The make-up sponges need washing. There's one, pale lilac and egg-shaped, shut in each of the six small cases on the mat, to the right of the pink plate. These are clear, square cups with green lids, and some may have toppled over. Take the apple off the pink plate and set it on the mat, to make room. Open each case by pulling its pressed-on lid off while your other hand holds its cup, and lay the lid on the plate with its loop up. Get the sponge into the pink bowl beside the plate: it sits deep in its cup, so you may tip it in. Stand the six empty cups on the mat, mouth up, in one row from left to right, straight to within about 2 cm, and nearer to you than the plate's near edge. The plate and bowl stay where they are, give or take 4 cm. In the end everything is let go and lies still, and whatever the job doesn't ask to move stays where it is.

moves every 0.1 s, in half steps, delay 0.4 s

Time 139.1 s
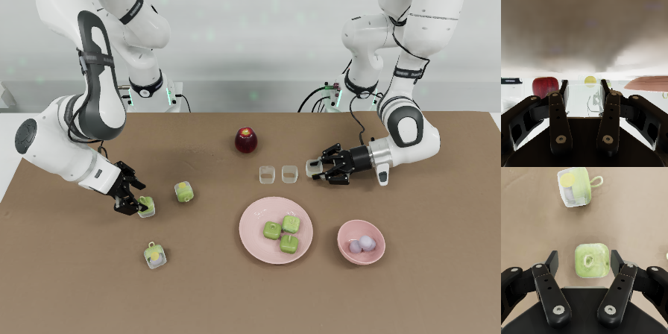C553 R430705374544589514525503403068e401588470 L549711405408540497503501400044e610588477

R502518482496496496500 L496516484
R502518482496496496500 L494516484
R502518482496496496500 L496516486
R502518482496496496500 L496512488
R502516484 L496508492
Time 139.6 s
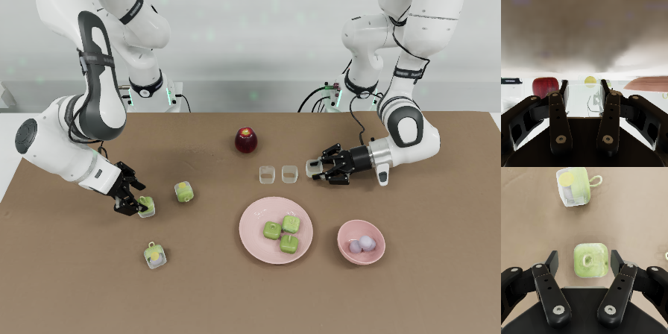C553 R430706374544589513525502403068e401588470 L549711405408540497503501400044e610588476

R504512484 L498504494
R504504486 L498502496
R504498486 L498502496
R506494488 L498502496
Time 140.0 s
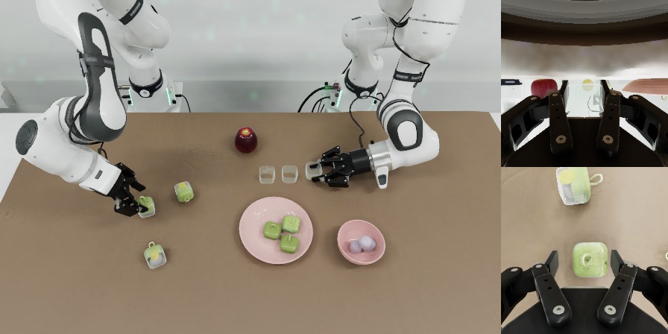C553 R430707373544589513526501403068e401588469 L548713403408540498503500400044e611589474

R504492488 L498502496
R504494488 L498502498
R506494488 L498504498
R506494490 L498504498
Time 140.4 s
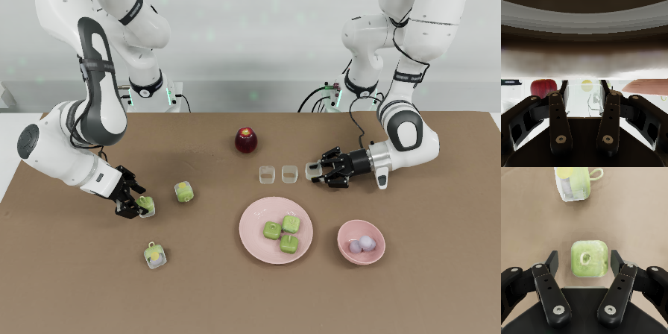C553 R430709373544589513527501404068e400589468 L548713403408539498503500400044e611589474

R504494490
R504494490
R506494490
R504494490
R504494490
R506494490
R506494490
R506494490
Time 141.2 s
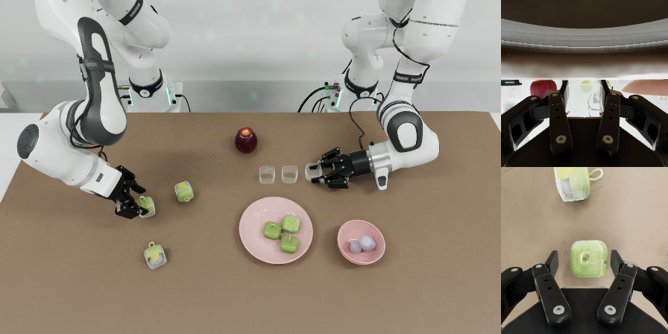C553 R430709373544589513527501404068e400589468 L548713403408539498502500400044e611590473

R504494490
R504494490
R506494490
R506496490
R506496492
R506496492
R506496492
R506496492
R506496492
R506496494
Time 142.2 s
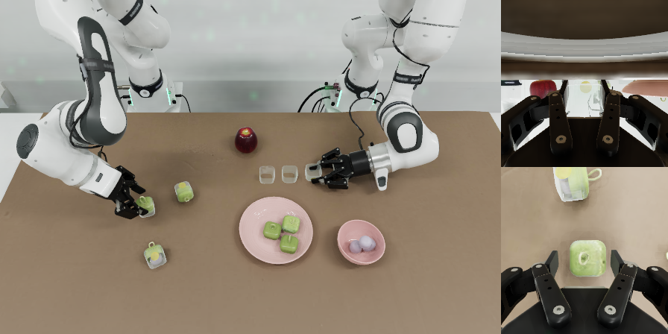C553 R430708373544589513527501404068e400589468 L548714403408539498502500400044e611590473

R504498496
hold
hold
hold
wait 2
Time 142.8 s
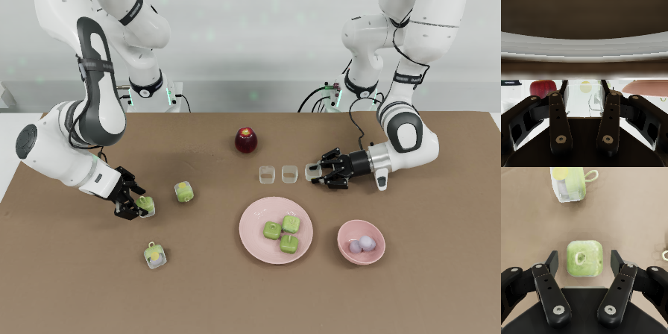C553 R430708372545588512526500404068e400589468 L548714403408539498502500400044e611590473

R502498502500500500460 L500498500500500500540
R502498502500500500460 L500498500500500500540
R502498502500500500460 L500498500500500500540
R500498502500500500472 L502498500500500500534
R500500502500500500475 L502498500500500500520
R500500502500500500475 L502498500500500500507
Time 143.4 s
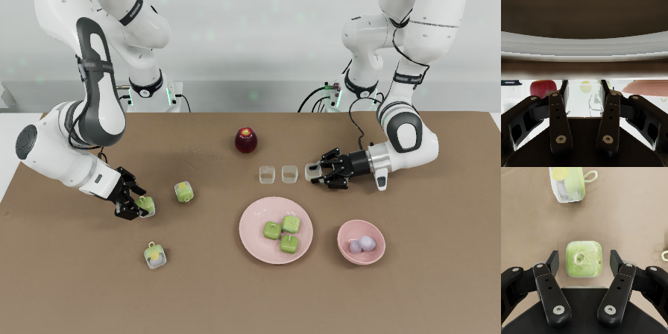C553 R430708371545588512526500404057e400589468 L548714403408539498502500400050e611590473

R500500502500500500475
hold
hold
hold
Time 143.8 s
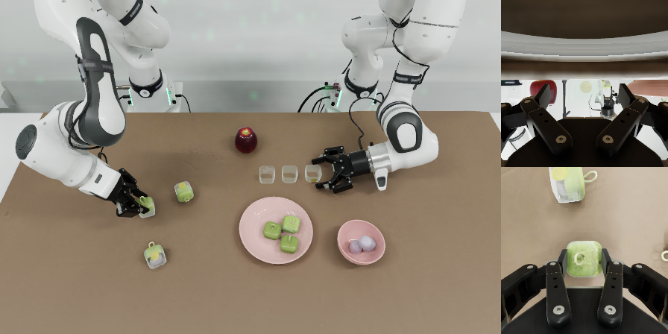C553 R430708371545588512526500403045e400589468 L548714403408539498502500400088e611590473

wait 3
R500488502 L502494500
R500476502 L502490500
R506448502 L504480502
R510418504 L506472502
R508424506 L506474504
R520414512500508502490 L506466504
R532412519502512504490 L508460506
R537416523502514504490 L508458508
R553424529502516506490 L506452508
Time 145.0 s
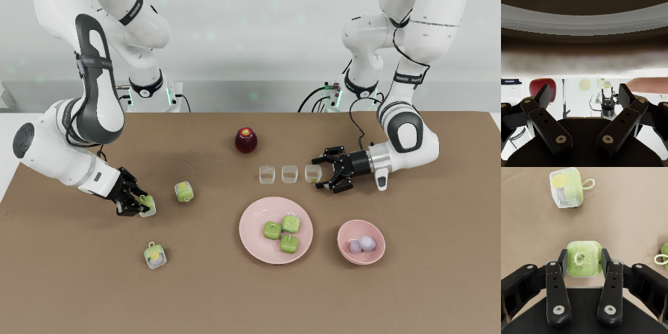C553 R431704371546588513528499404045e401588469 L548712402408538498502499400088e611590473

R567434534502520506490 L504450510504502496500
R571448538504520506490 L502452512504504496500
R577464544502522506490 L498456510504506494500
R579476544502522506490 L492460510504508494500
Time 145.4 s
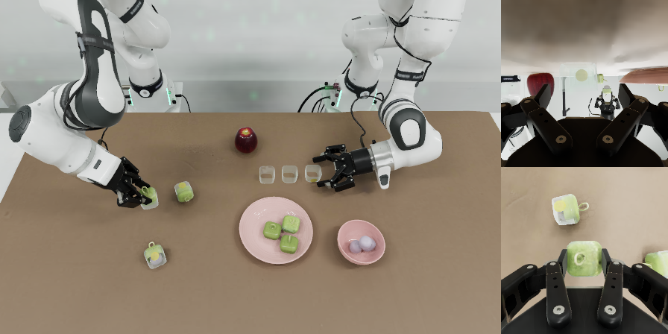C553 R436693371547588511525498403045e403586474 L548708401407538497503498400088e611588476

R581484544500524506490 L488462506504510494500
R555490537500520506490 L490472508504510494500
R555490535498520506490 L484476504506510492500
R557490535498522506490 L478478499506512492500
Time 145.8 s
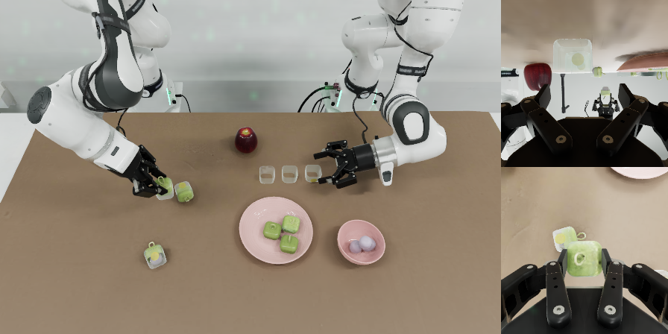C553 R448686373547588509519500402045e406583479 L547702399407537497503498400088e610587479

R569488538498524506490 L472476495504514492500
R553488533498520506490 L478482497504512492500
R557488535498520504490 L474486493504512494500
R559486535498520504490 L470492491506514494500
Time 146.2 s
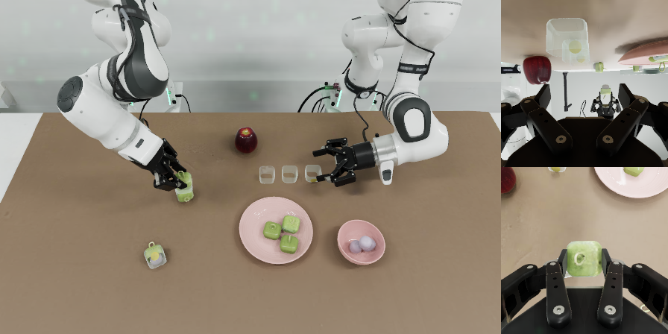C553 R460685377547588506512501401045e409582483 L545698398407537499500498400088e609586481

R569486536498524504490 L462492487506516494500
R551488531498520504490 L470500487506514494500
R555486533496520504490 L466504483506514494500
R557486533496520504490 L464508481506514496500
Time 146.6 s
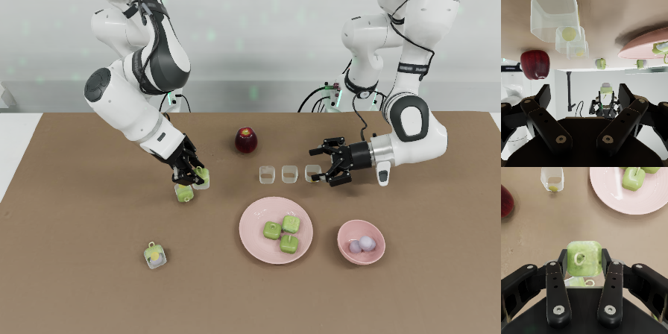C553 R471684380547588503505501400045e411581485 L541694396407538503496497400088e608586481

R569484536498524504490 L458508479506516496500
R551486531498520504490 L466510483506514496500
R553486531498518504490 L466510485506512496500
R555486529496520504490 L466510487506512496500
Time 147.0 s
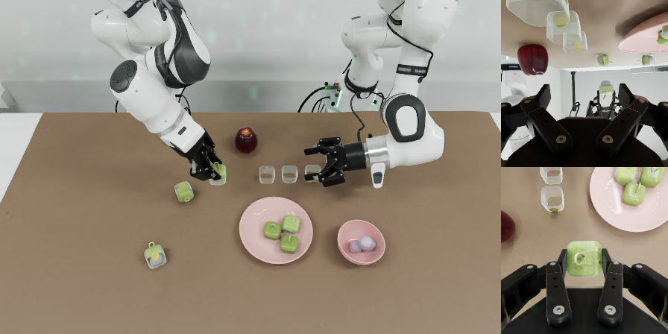C553 R482684383547588500498501400045e413581487 L536691394408538508491497400088e608587479

R565486530496522504490 L462508487506512494500
R549490525496518504490 L470510489506512494500
R554494519496514504490 L470510491506510494500
R554498511496514506490 L472512491506510494500
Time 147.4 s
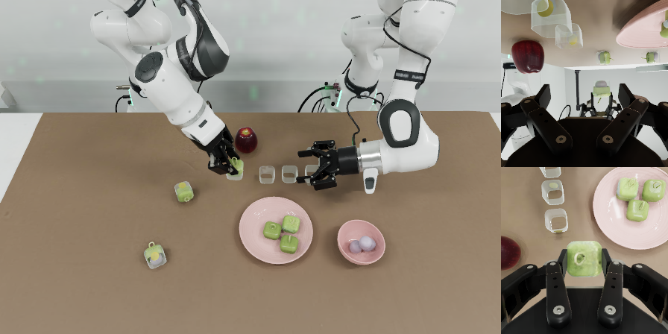C553 R494683387548588497491502400045e415581488 L531690392408538512486497401088e607589475

R562500503496514506490 L474512493506510496500
R554502501498512504490 L478512493504508494500
R554504493498508502490 L482512496504506494500
R548504483498506502490 L484514498504506494500
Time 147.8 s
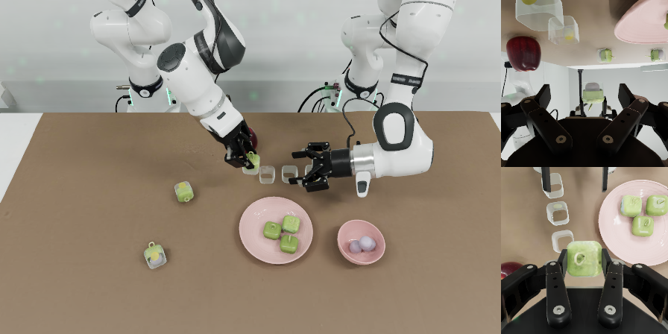C553 R504681390548587494485502401045e417581489 L526689390409538515483498402088e606590473

R547504477498506502490 L486514498504506494500
R545504479498506502490 L488516498504506494500
R540504481 L490516498506504494500
R534502483 L492516498506504494500
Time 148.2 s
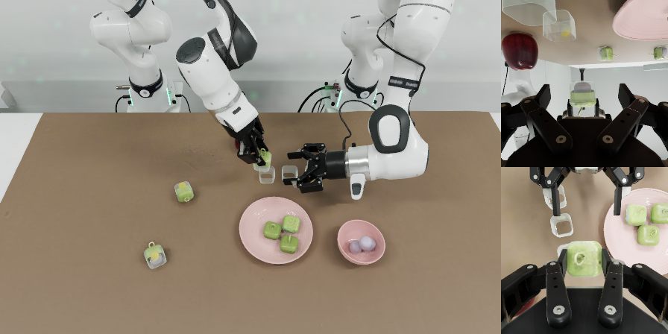C553 R512682392547588491481501402045e419582487 L522688389409537517481497402088e605591471

R530500485 L492516500504504492500
R528498485 L492516500504504492500
R526498485 L492516500504504492500
R526500485 L492516500504504492500
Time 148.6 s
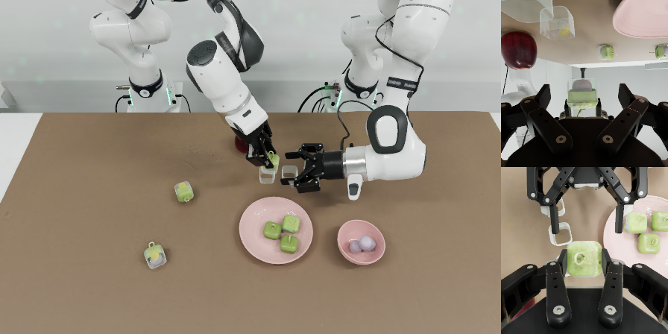C553 R517683391547588491480501402045e420583484 L521688389409537518480497402088e605591471

R520500486 L494518498504504492500
R514500488 L496518498504502492500
R510498488 L498518498504502492500
R508498488 L498518498504502492500
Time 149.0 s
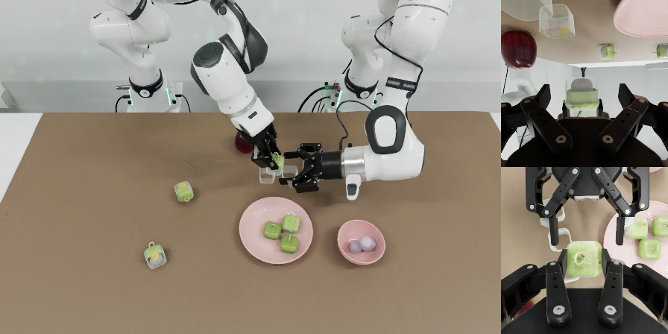C553 R520683391547588491480501402045e421584482 L520688390409537518480498402088e605592470

R506496488 L498518498504502492500
R506496490 L498518498504502492500
R506498490 L498518498504502492500
R506498490 L498516496502502494500
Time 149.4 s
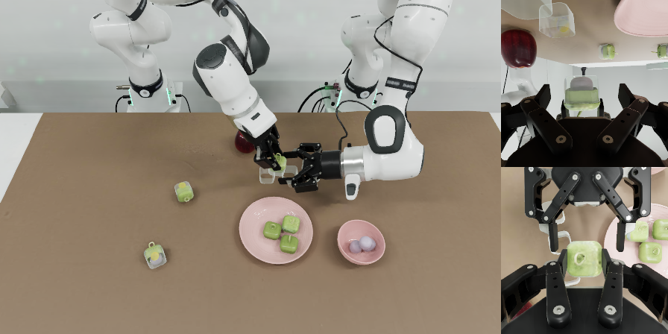C553 R521683390547588492480501402045e421584481 L520687390409537518479498402088e605592470

R506498490 L498512496
R506498490 L498508496
R506498490 L500506498
R506498492
R504498494
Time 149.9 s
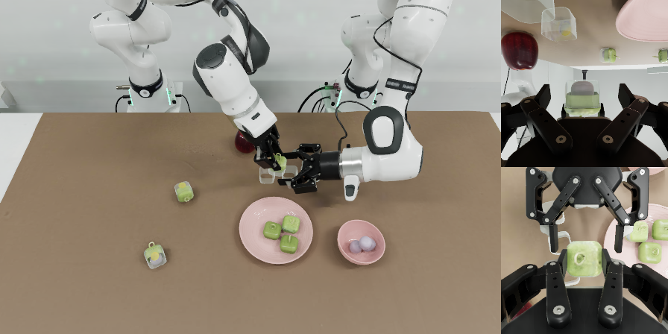C553 R521683390547588492480501402045e421584481 L520689390410538520479500402088e605592470

R502500494
R500500496
hold
hold
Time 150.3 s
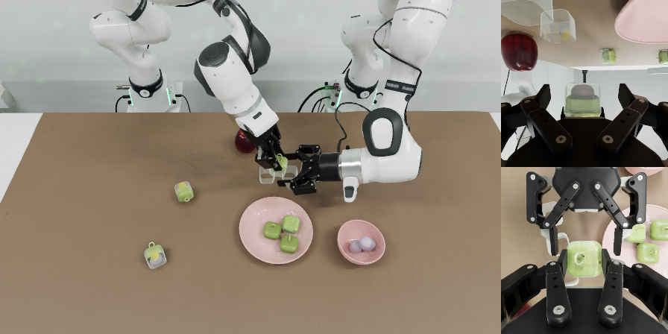C553 R522683390546588490479500402045e421585480 L519690389410538520478500402088e604592469

hold
hold
L500500500500500500460
L500500500500500500460
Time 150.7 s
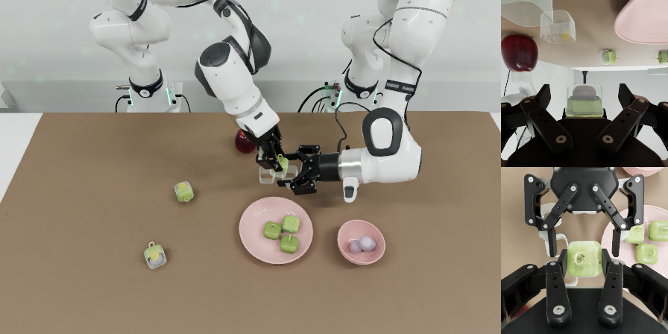C553 R522683389546588490478500402045e421585480 L520690389410539520478500402088e604592469

L500500500500500500460
L500500500500500500460
L500500500500500500468
L500500500500500500473
L500498500500500500476
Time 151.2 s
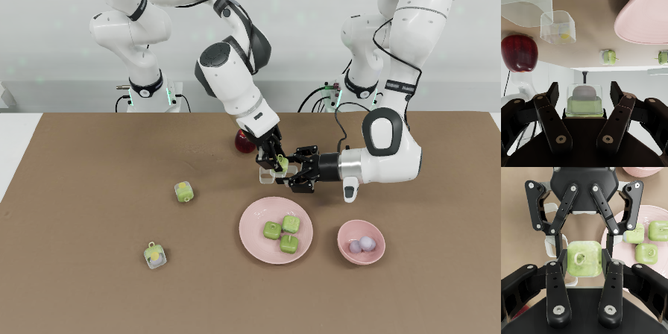C553 R522683389546588490478500402045e421585480 L520690389410539520478500402061e604592469

L500500500500500500476
L500500500500500500476
hold
hold
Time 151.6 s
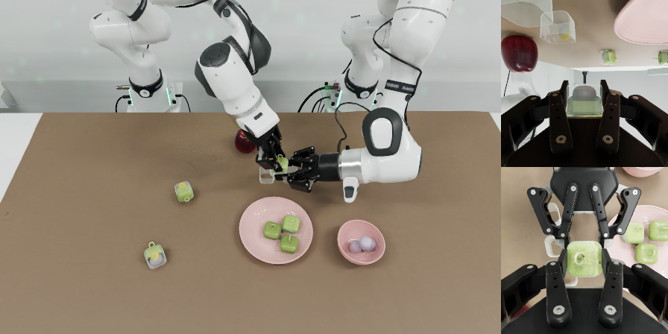C553 R522683389546588489478500402045e421585480 L520690389410539520478500402044e604593469

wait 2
R498494500
R498488500 L500502500
R498472500 L500508500
R498456502 L500514500
R498444498502500500490 L514518498
R498436494504502500490 L526518497
R496456482508502500490 L552510487
R493482472512504500490 L577502476
R491502474514502500490 L575492476
R495530464516504498490 L577486466500500506490
R501550454520504498490 L573484458500498506490
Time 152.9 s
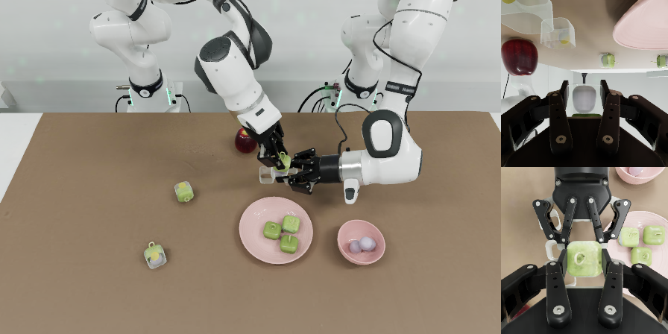C553 R524677387547588490478500402045e421585480 L521692389411540520479501402044e605593468

R505564444522504497490 L575484450
R507570442522504497490 L573486440500498504490
R511570442522502497490 L572488432502498504490
R511568444522502497490 L566490426502496504490
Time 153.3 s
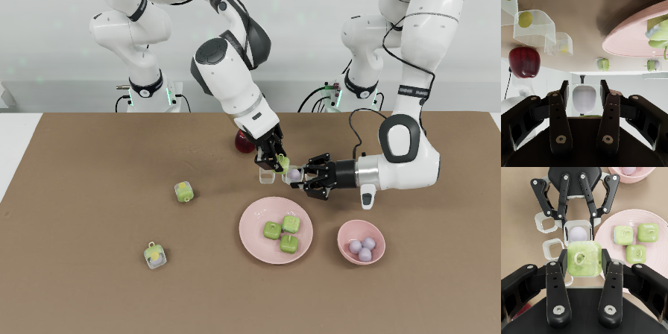C553 R522677383546588493475505403045e421586477 L531692384411541518480501402044e608594467

R511546460516502496490 L547490443502498506490
R511542468514502496490 L547492441502498506490
R509538476512502498490 L549490439502498506490
R506542480512500498490 L558488429502496504490
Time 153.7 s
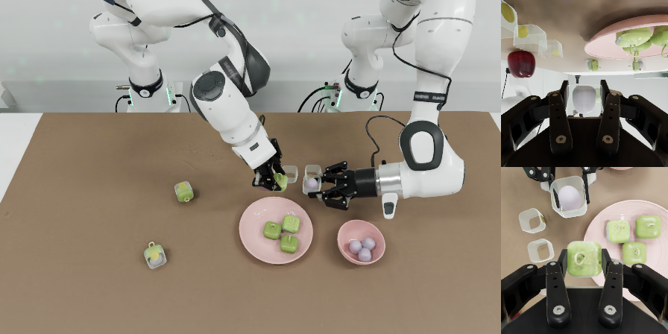C553 R522687376547588499473514405045e423592466 L542691375410542515483500401044e611596464

R504532486510500500490 L549488443
R506534490508500500490 L551488441
R506536494 L554488437502498506490
R506536498 L556486433502498506490
